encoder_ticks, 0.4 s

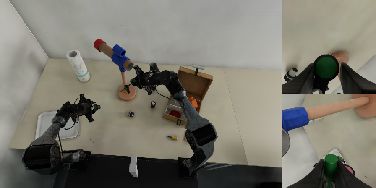R joints 30 101 -97 38 56 53, 362 20 313, 28 70 -65, -47 -49 -73, 15. L joints 8 75 -33 -47 32 -68, 286 256 135, 50 -31 -81, 83 44 35, 35. Camera -97 -41 1021, 48 2 -88, 6 -100 1
2388,3193,940,2477,2687,2651,15,2140,2899,1674,1514,2417,1277,35

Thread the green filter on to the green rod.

2387,3193,924,2472,2684,2660,0,2048,2853,1642,1396,2411,1169,1
